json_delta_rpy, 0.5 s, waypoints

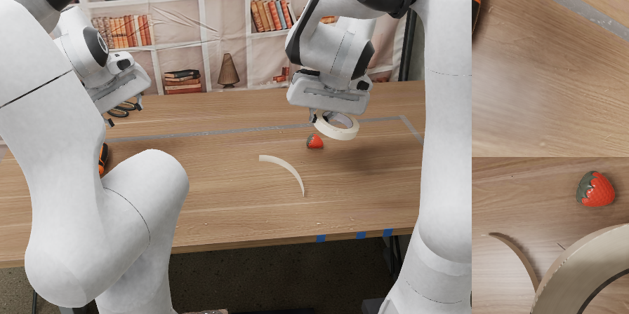R 503 -186 168, 3 23 -97, -4 -97 -23, 20. L 573 309 183, -1 -33 -94, 36 -88 31, 70. Camera -449 139 773, 80 -9 -59, -12 -99 -1

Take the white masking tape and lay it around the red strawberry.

{"right": {"position": {"x": 9.3, "y": -14.1, "z": -24.5}, "rotation": {"roll": -13.3, "pitch": 1.6, "yaw": 2.4}, "grip": 0.00}, "left": {"position": {"x": 6.1, "y": 51.0, "z": -18.3}, "rotation": {"roll": 13.8, "pitch": -0.5, "yaw": 4.9}, "grip": 0.98}}
